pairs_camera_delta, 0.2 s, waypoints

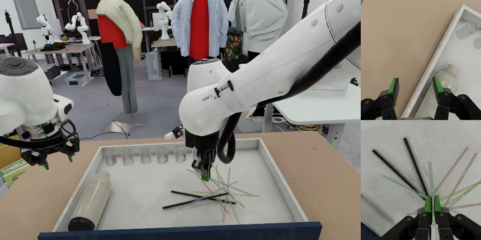R 78 167 719, 6 89 44, 51 -41 76, 3. L -356 123 698, -14 66 74, 88 -27 40, 55. Camera 556, -7 -89 -45

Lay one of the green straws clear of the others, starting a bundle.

R: position x=+0 y=+0 z=-1 rotation rx=-0.1 ry=+0.0 rz=+0.0 grip=-3 | L: position x=+0 y=+0 z=+0
